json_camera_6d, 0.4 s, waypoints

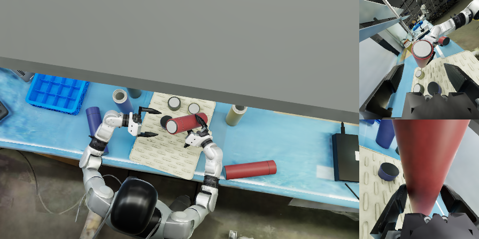R 52 10 1253, -49 -74 45, 54 -67 -51, 62. L -87 20 1149, 97 11 19, -17 92 34, 84. Camera 1328, 0 -29 -96
{"right": {"position": [0.052, 0.010, 1.253], "rotation": [-0.685, 0.007, -0.729, 0.539, -0.669, -0.512], "gripper": 0.062}, "left": {"position": [-0.087, 0.020, 1.149], "rotation": [0.142, 0.367, -0.919, -0.173, 0.924, 0.342], "gripper": 0.084}}

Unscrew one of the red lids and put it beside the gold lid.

{"right": {"position": [0.046, 0.006, 1.251], "rotation": [-0.679, 0.034, -0.733, 0.529, -0.670, -0.521], "gripper": 0.022}, "left": {"position": [-0.070, 0.014, 1.147], "rotation": [0.089, 0.421, -0.903, -0.285, 0.879, 0.382], "gripper": 0.085}}
